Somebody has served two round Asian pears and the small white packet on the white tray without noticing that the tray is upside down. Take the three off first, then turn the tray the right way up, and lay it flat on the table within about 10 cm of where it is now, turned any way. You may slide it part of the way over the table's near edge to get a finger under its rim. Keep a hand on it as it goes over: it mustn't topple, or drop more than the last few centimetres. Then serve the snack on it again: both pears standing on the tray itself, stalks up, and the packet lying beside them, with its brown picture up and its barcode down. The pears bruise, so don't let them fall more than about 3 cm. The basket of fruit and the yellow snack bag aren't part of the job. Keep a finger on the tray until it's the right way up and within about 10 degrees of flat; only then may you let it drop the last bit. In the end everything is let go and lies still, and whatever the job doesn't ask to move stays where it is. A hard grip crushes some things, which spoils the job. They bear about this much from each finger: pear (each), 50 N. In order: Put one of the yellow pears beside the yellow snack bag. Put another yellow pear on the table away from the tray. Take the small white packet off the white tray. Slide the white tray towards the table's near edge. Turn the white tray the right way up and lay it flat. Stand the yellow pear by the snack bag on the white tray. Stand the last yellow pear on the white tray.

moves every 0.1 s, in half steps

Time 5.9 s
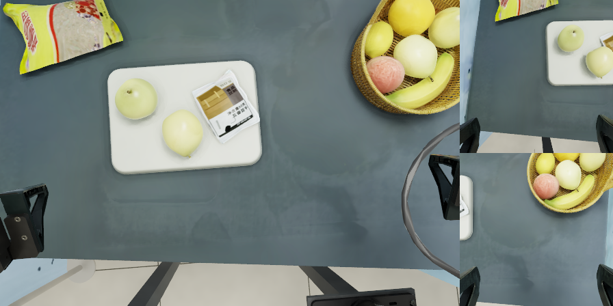C585 R574601259496588548600501507098 L437601250498589546600498508098

R489506500503498501500
R477514502505498502500
R453526503512494503500
R436526504521494504500
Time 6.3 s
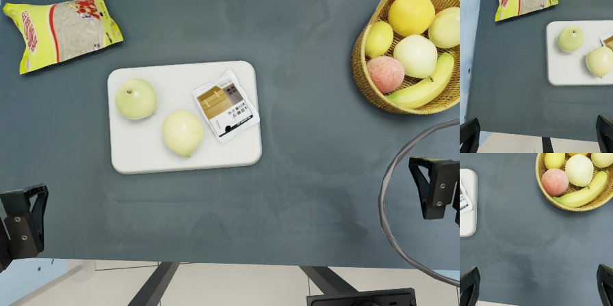C585 R569607259492588546599503511098 L437601250498589546600498508098

R446514507524496505500
R447510515527498506500
R444514523528500505500
R446520522526500504500
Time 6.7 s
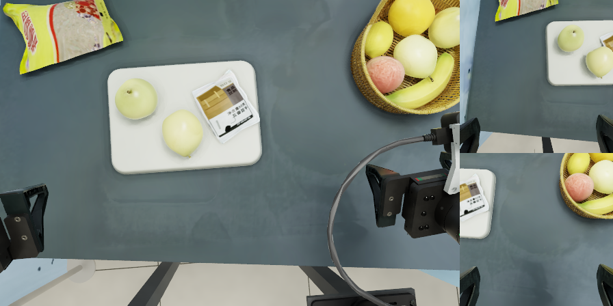C585 R558613258486585552598505518098 L437601250498589546600498508098

R440518522528500505500
R442514526532502508500
R447510524531502506500
R442508526532502508500
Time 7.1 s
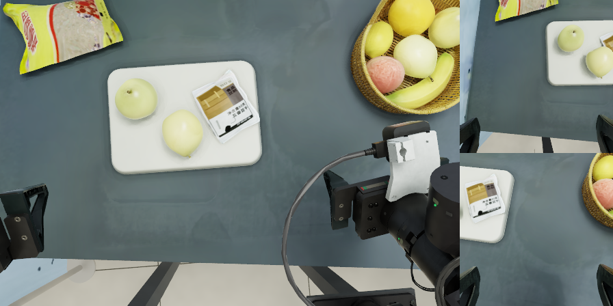C585 R547621258482580557597505524098 L437601250498589546600498508098

R441508529533502509500
R444508527531502510500
R442508528531502510500 L504508509
R439504530534502511500 L509518516497500499500
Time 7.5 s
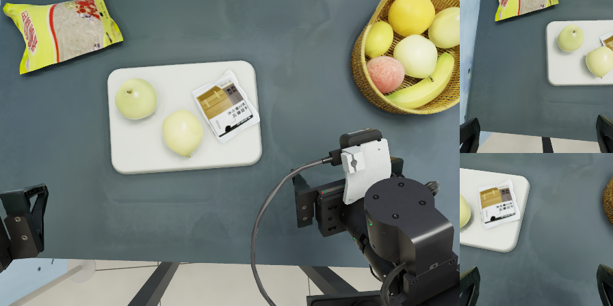C585 R536628259477575562596505529098 L437601250498589546600498508098

R440502527534502511500 L509522520
R441502529534504511500 L517536538494500501500
R440500531534504513500 L522550554492498501500
R437504530532502512500 L525558561492498501500
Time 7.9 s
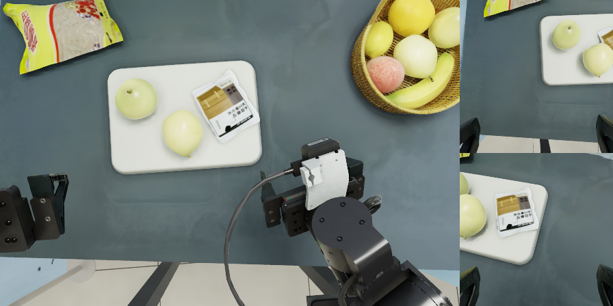C585 R526634260472567569594504534098 L441608255500591541600497506098

R437508530530502513500 L523560566492496501500
R437506530530502513500 L521556567495494502500
R434504529531502515500 L525556570495494502500
R455492527526504515500 L516540550496494502500
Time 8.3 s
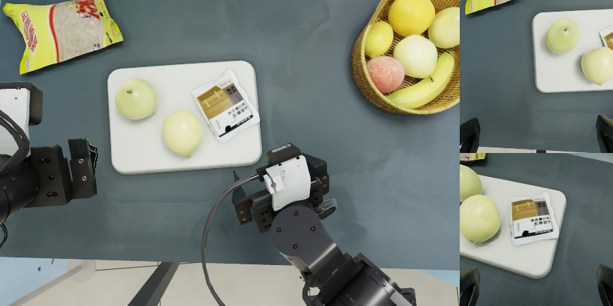C585 R515641261468561572592502539098 L446618264501594535600497506098

R454490525526504515500 L516542550496494502500
R448492525526502515500 L518546551496494502500
R435506522526500515500 L528558562492496501500
R454502519521500513500 L521548547495498502500
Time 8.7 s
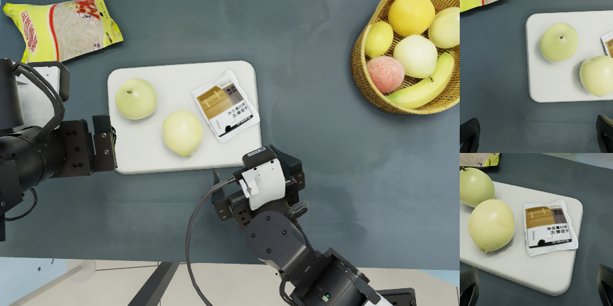C585 R507646262464555575591502542098 L449626271501595530600497506098

R454496520524502514500 L519546548495496502500
R446490522526502515500 L519540553497496503500
R432506519528498514500 L526552563495498502500
R453500517523500512500 L520536555
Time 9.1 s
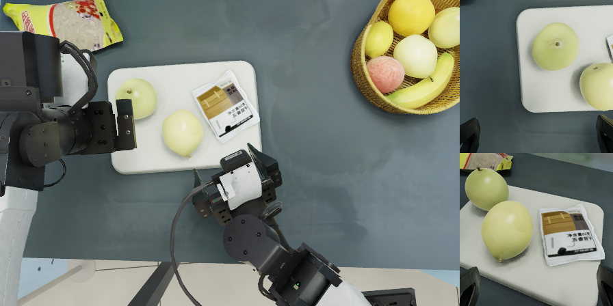C585 R499651263461549578590502544098 L453636277500597523600498506098

R460492518523500512500 L519524553501498502500
R462480519525500513500 L518512551503496503500
R459488516522500510500 L519516553503498503500
R464494512519500509500 L518522545499498503500
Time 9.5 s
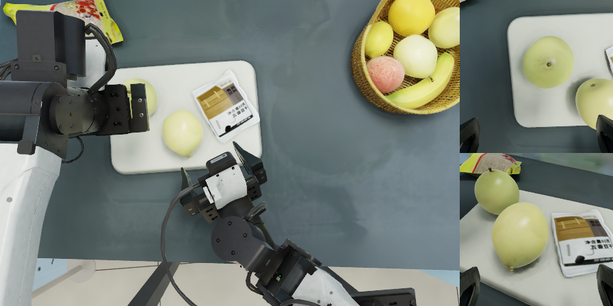C585 R493654264458543579589502546098 L456641283500598521600498506098

R469486514519500509500 L514518537
R475480513517502508500 L510508533
R479480512517502508500 L510504526501498502500
R479478512514502507500 L509504525
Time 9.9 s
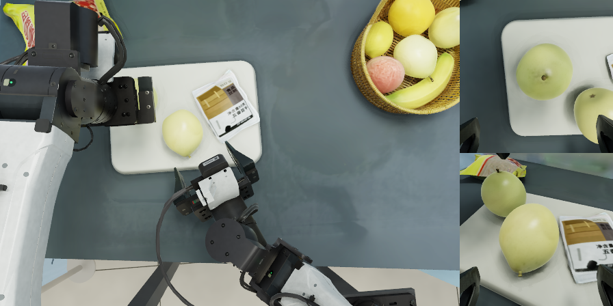C585 R490655264456540581588501547098 L457644286500598520600498507098

R479482512514502507500 L509506525
R482482513513502505500 L510508522
R480482513513502505500 L511508524499500503500
R480478513511502506500 L511504524
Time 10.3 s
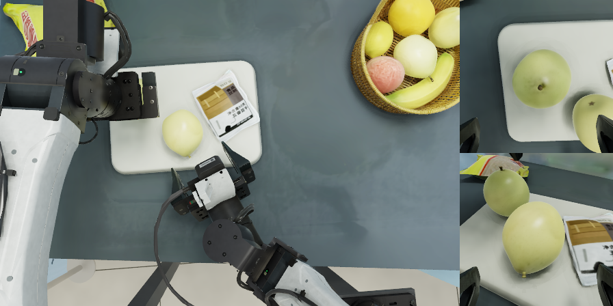C585 R489657264455538581588500548098 L458646288501598519600498507098

R483476512511502506500 L507500516
R483472512511502506500 L504498509
R486472513511502506500 L503496507
R488474512509502505500 L501496508
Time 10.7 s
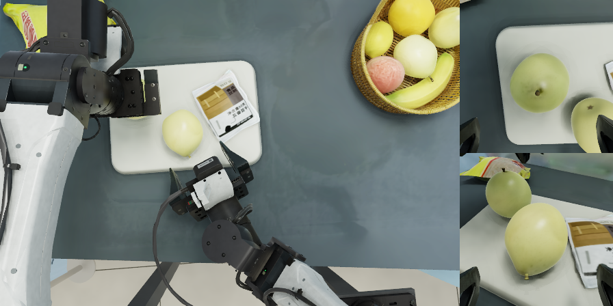C585 R488657264455537581587500548098 L459646289500598519600498507098

R490476511509502505500 L501496508
R490476511509502505500 L502496505
R491480510508502503500
R494486507505502502500
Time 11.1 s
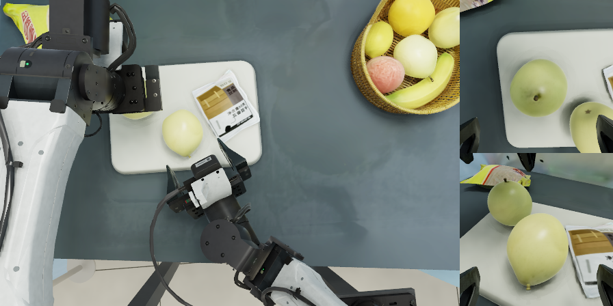C585 R487654265455534583588500548098 L459645290500598520600499507098

R497494503 L498502496
hold
hold
hold
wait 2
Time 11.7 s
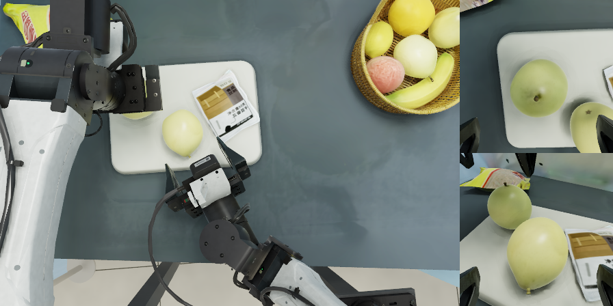C585 R487654266455533583588500547098 L459645290499598520600499507098

L500510500
L501518502
L502542505
L501564508
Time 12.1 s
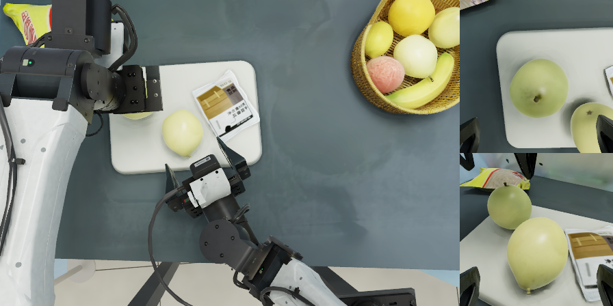C585 R487654266455533583588500547098 L459647290499598519600499507098

L502582510499498498500
L502588514
L501582522
L502574523506500499500
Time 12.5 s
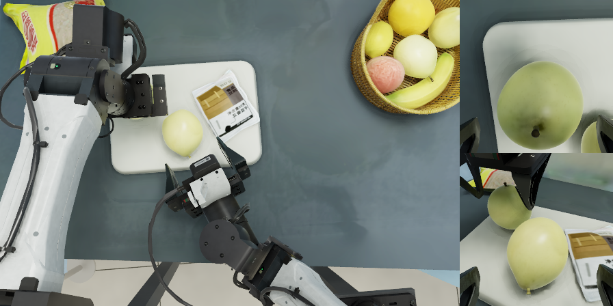C585 R487654266455533583588500547098 L459659290499599516600500508098

L501558522506500499500
L501546517506500499500
L500530511506500499500
L501520506
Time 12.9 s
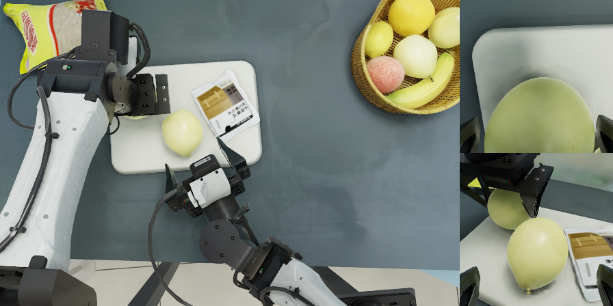C585 R487654266455533583588500547098 L459664293499599517600500508098

L499518503504500498495
L500516500502500499495
L500516500502500499490
L499516498502500499490
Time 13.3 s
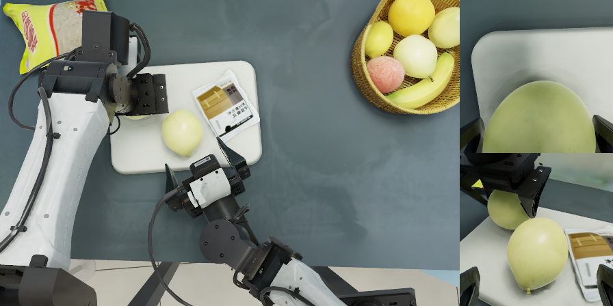C585 R487654266455533583588500547098 L459665293499598518600500508088

L499512498502500499490
L498506501502500499490
L500498504502500499490
L499496503502500499490
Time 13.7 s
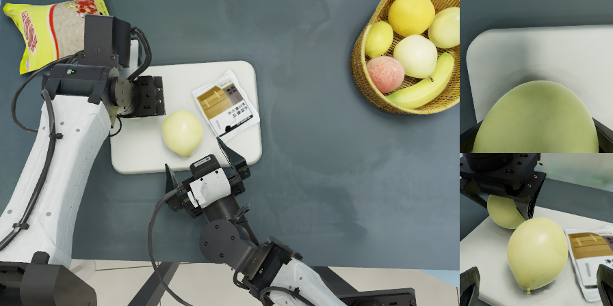C585 R487654266455533583588500547098 L459667293499598518600499508077

L498498501500500500490
L498498501500500500495
L500498500500500500495
L500486500500500500495
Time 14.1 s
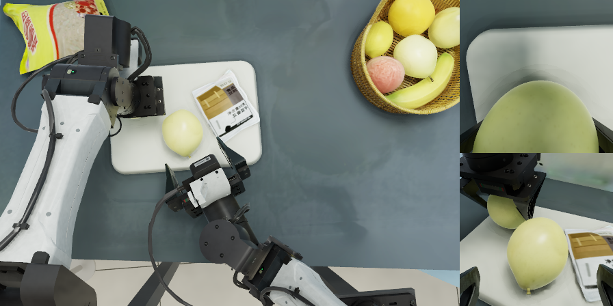C585 R487654266455533583588500547098 L459667293499598518600499508077

L500474500500500500505
L500446500
L501418502
L500410504
L500414504
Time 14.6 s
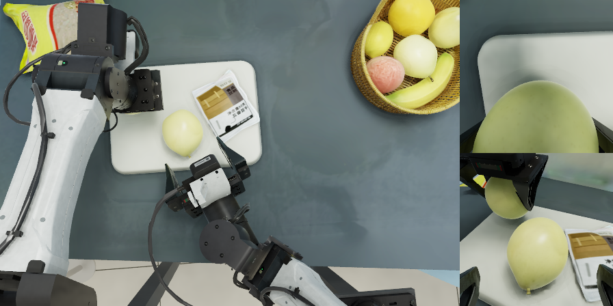C585 R487654266455533583588500547098 L459660294499598518600499508077

L498438496
L500452491
L499460494
L500458500
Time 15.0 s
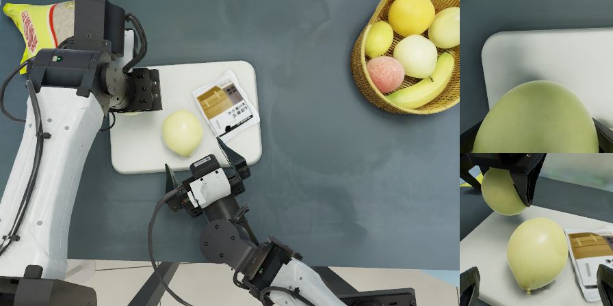C585 R487654266455533583588500547098 L459659293499599516600500508077

L500458504506500499500
L500458504506500499500
L500462504506500499500
L501470502
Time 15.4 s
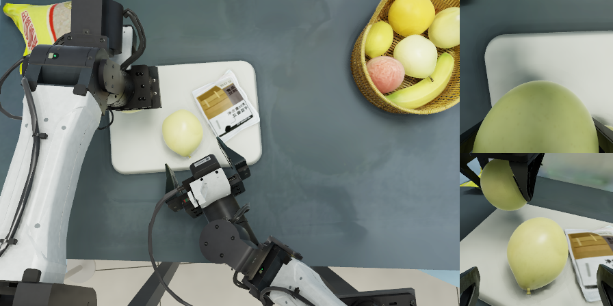C585 R487654266455533583588500547098 L459656293499599517600499508077

L502478499
L500480500
L499484503
L500488504
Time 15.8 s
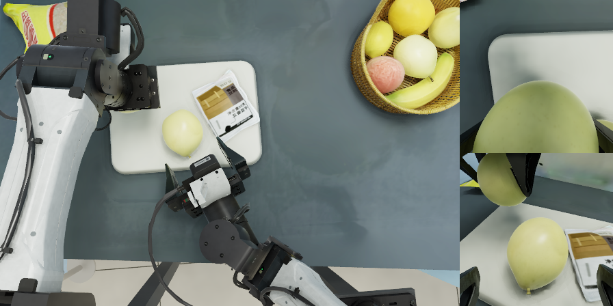C585 R487654266455533583588500547098 L459654293499598518600499508077

L502496504
hold
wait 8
R497506508500496500500 L488506499
R492512517500490500500 L475508498
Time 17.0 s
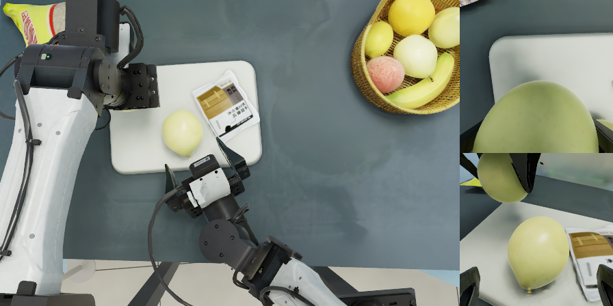C585 R486655265454534582587500549098 L459653293499598518600499508077

R482522534501486502500 L451512498
R476522548503482503500 L424518497
R478506545507486506500 L432520495
R474498540508488508500 L432524495
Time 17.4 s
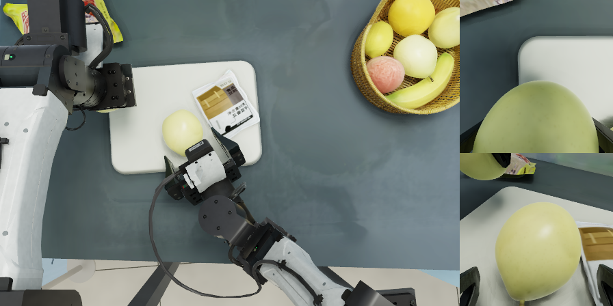C585 R484662271451538578584499553098 L448654293498598517599501511077

R469496538510490509500 L436526498502506499500
R472496536510494509500 L444524501504508498500
R483498532507496506500 L433528502503506497500
R490490526507498506500 L426528502501506497500
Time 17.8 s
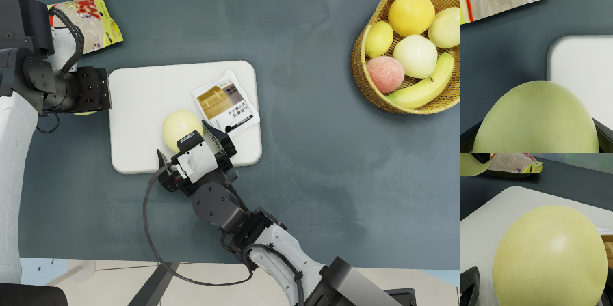C585 R480665275448537577583500556098 L437655292497598518599501511077

R491484524508500508500 L439528505501508497500
R497486519507500506500 L435534507501508497500
R501488513507500506500 L432538510500508496500
R503484512507500506500 L447540513500508496500
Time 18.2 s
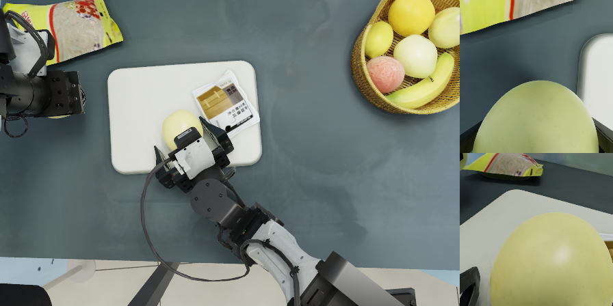C585 R479665276447536577583500556098 L426655291497598518599501511077

R503484512507500506495 L455542516500506496500
R503484512506500504495 L468542516500508496500
R503484512506500504490 L484548518500508496500
R504486509506500504490 L488552518500506496500
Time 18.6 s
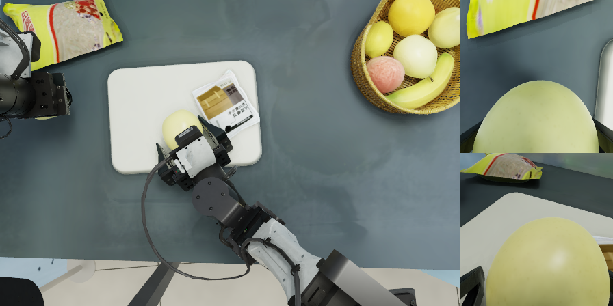C585 R479664277447535578583500556088 L421656291497598519600502510077

R501490506505500502490 L495568518500504496500
R501494502503500501490 L498584514499504494500
R500500500500500500490 L500596509497504493500
R501502497500500500490 L502602504494504492500
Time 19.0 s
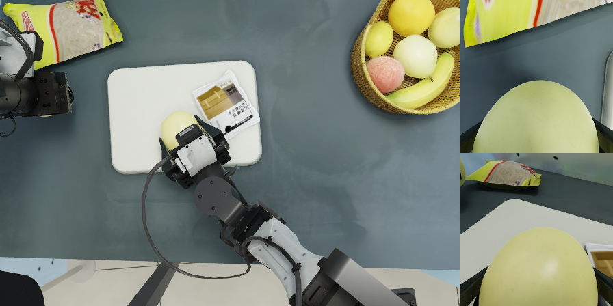C585 R479663278447532578583500556075 L421661292496598520600502509077

R501504497499500498490 L501590502495504494500
R501504497499500498490 L501578502497502493500
R501492497497500497495 L501564502498502495500
R501480497495498494495 L501558502498502495500
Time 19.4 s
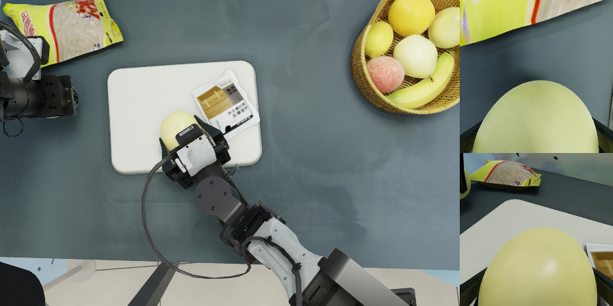C585 R479663278447532578583500556074 L421665293497598521600502508077

R501454497488496488495 L502556499495502494523
R502428495483496481505 L503554497495502494523
R501418497486496484500 L503550492492502492514
R499412503491496491500 L504548489492502492500
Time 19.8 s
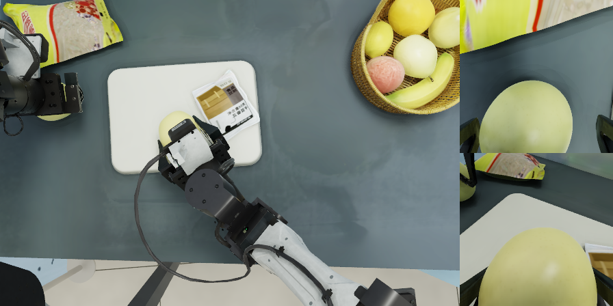C585 R479658277448544573581498559074 L420665294496597523600502508098

R502434504 L504532485490502493500
R505458502 L505518482490502493500
R503462501 L504494479490502493500
R498452505505502506500 L505474478490502493500
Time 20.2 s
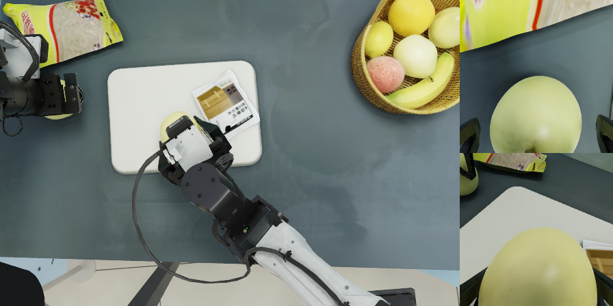C585 R480658276450550570580496560074 L420664294497598522600501508098

R495444509509502509500 L504468480491502495500
R493440510511502510500 L503460483494502496500
R491440510511502510500 L504460480493502494500
R493450510509502509500 L504458480494502496500
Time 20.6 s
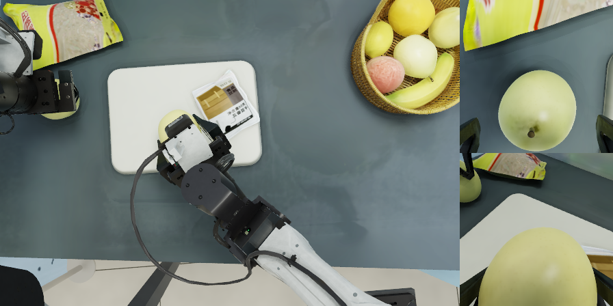C585 R479653276448547571580497560074 L420659293497598521600501508098

R495470509507502506500 L503460483496502495500
R502494504 L504466480496502495500
R503506501 L504472480496502495500
R503506501 L503472483
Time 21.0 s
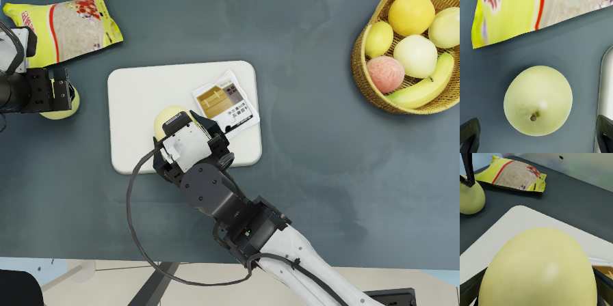C585 R479650277448545572580498560074 L420656293498598520600501508098

R503506501 L505470487
R503506501 L503468488
R502506499 L503470488
R500506500 L505478487
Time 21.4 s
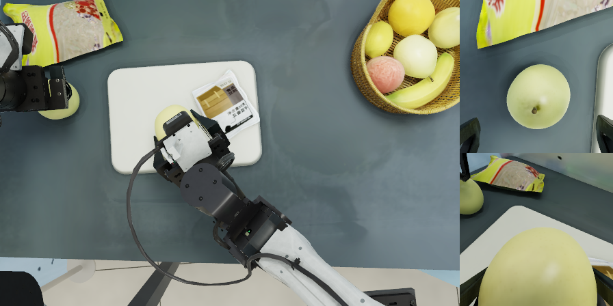C585 R479650277448545573581497559074 L420653293498598520600501508098

R500506500 L505482487
R499506498 L505486487
R499506498 L503486488
R499508498 L504486489
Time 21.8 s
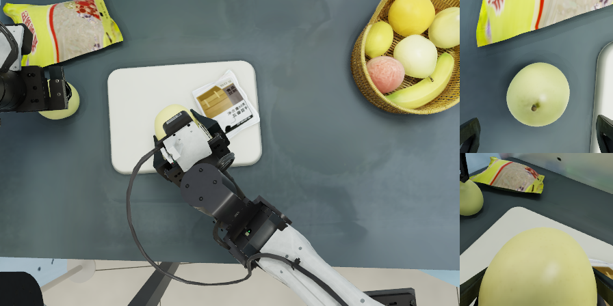C585 R479650277448544573581497559074 L420653292498598519600500508098

R501508497 L504486489
R501510497 L503488492
R501510497 L502492495
R501510497 L501496497
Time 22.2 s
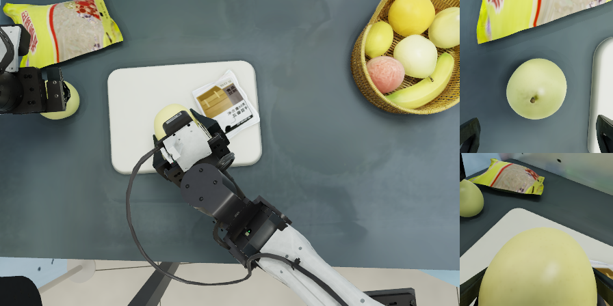C585 R479649277448544573581497559074 L420651291499598519600499507098

R501512497
R501510497
R501510497
R501506497
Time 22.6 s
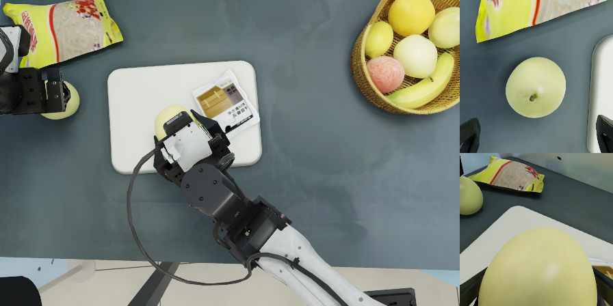C585 R479650277448545573581497559074 L420651291500598519600499507098

hold
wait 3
R510498498496498495500
R520496496492498492500
R544492487483494481500
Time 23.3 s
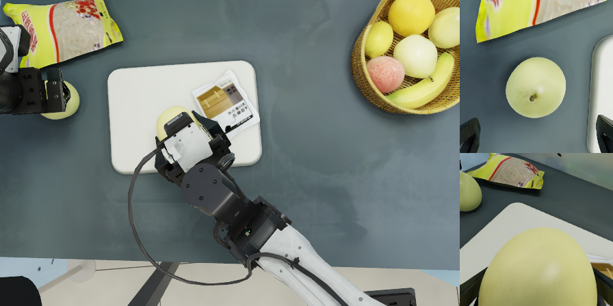C585 R480652277449547572581496559074 L420651291500598519600499507098

R567484479475492474500
R584474473471488469500
R588472467467486466500
R587482464464484464500
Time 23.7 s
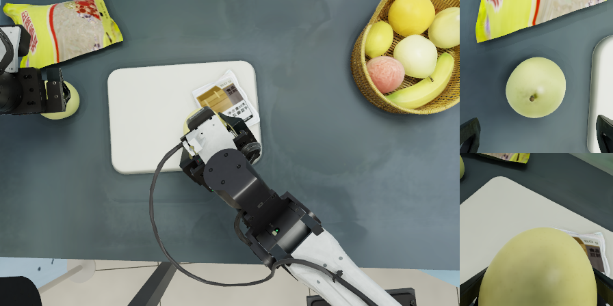C585 R493650275456562565579491561074 L420651291500598519600499507098

R584490458461482461500
R589494454459482461500
R591494448459482461500
R594492445457482462500
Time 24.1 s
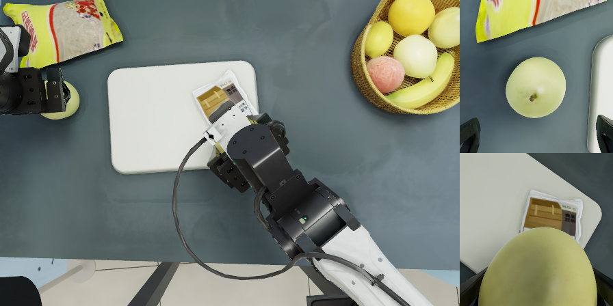C585 R506651273468579552574487566074 L420651291500598519600499507098

R593490443457482462500
R595490442457482462500
R598492439457482462500
R600496434454482461500
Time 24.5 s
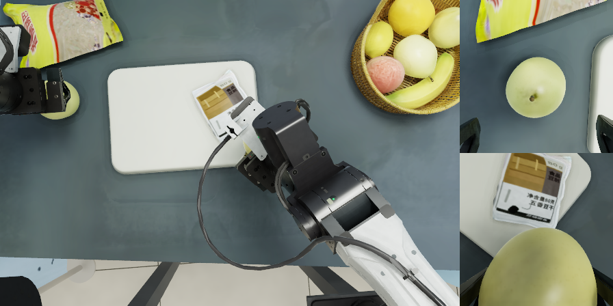C585 R519650271481590538568484572074 L420651291500598519600499507098

R601500431452482460500
R601506431450482461500
R602512430448484457500
R607516426446484456500
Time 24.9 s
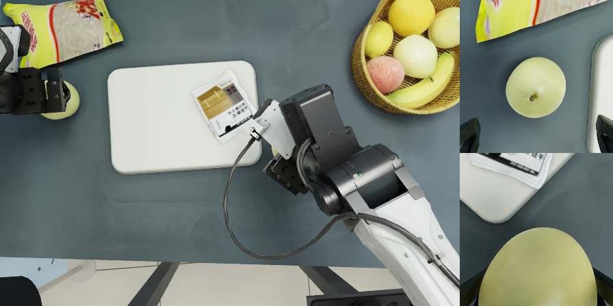C585 R532651268494597523560485578074 L420651291500598519600499507098

R609512425447486456500
R611508424447486454500
R613506423447488454500
R614506423444488453500
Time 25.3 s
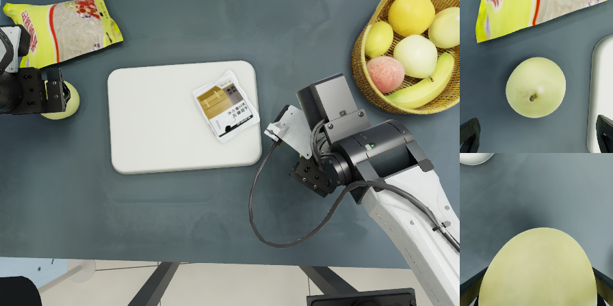C585 R545654264511599509554487583074 L420651291500598519600499507098

R615504420444488453500
R614504421444488453500
R611502420445488455500
R596498425449490459500
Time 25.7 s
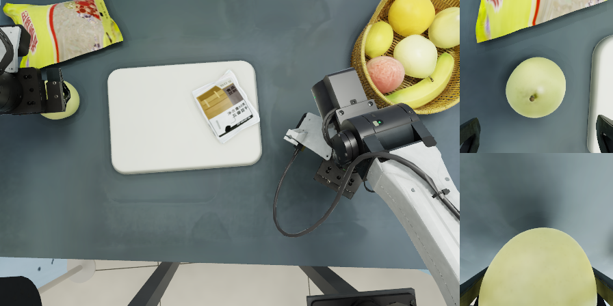C585 R558658262529596496548489587074 L420651291500598519600499507098

R580496425452490467500
R557498426458494475500
R542502427461496480500
R534518428462498484500
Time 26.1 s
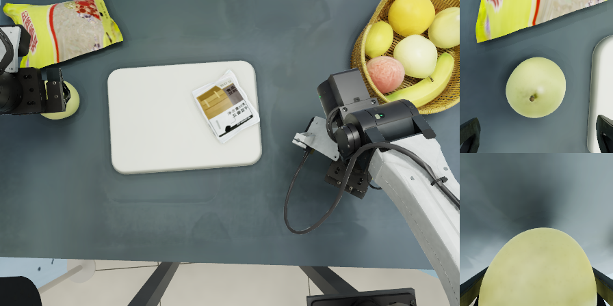C585 R563660261536593493545490589074 L420651291500598519600499507098

R531532432466498487500
R527536438468500488500
R526534445471500489500
R524522450474500490500
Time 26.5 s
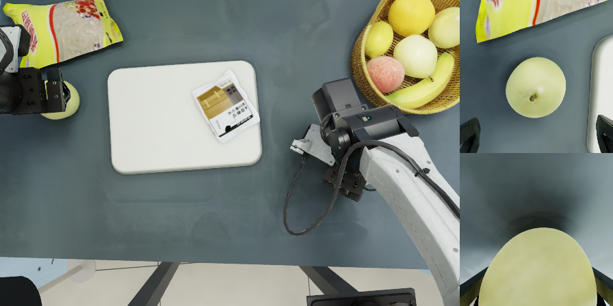C585 R564668259537592490544492589074 L420651291500598519600499507098

R524512450474500490500
R523500448474502490500
R524494446474502490500
R524494446474502490524
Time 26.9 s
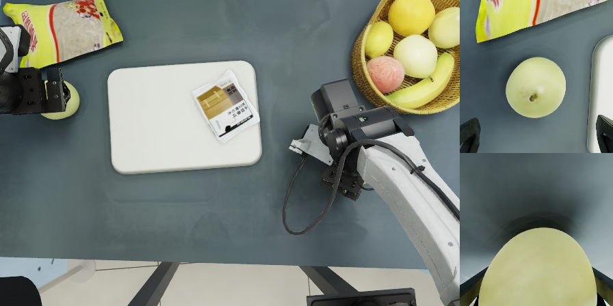C585 R564669260537592490544492589079 L420651291500598519600499507098

R524494446474502490524
R521490445472502491515
R520484443472502491500
R513468446472502491500
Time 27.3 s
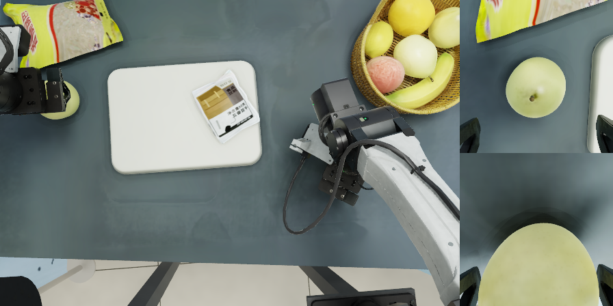C585 R564669260538592491544491589097 L420651291500598519600499507098

R505450447470502492500
R497420453473502493500
R489400457473502493500
R476396456477506497500
